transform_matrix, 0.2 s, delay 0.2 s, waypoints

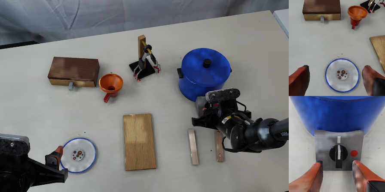R 305 -242 47, 69 -5 -72, -7 -100 0, 34. L 223 218 199, 72 -26 -64, -33 -94 1, 65. Camera -9 39 743, 50 -11 -86, -21 -98 0
right matrix: 0.717 -0.067 0.694 0.305 -0.046 -0.998 -0.048 -0.242 0.696 0.002 -0.718 0.047; gripper: 0.034
left matrix: 0.603 -0.335 0.724 0.223 -0.210 -0.942 -0.261 0.218 0.769 0.005 -0.639 0.199; gripper: 0.065

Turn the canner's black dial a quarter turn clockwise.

right matrix: 0.706 -0.073 0.704 0.317 -0.054 -0.997 -0.048 -0.242 0.706 -0.004 -0.708 0.041
left matrix: 0.601 -0.340 0.724 0.222 -0.216 -0.941 -0.262 0.217 0.770 0.001 -0.638 0.198; gripper: 0.066
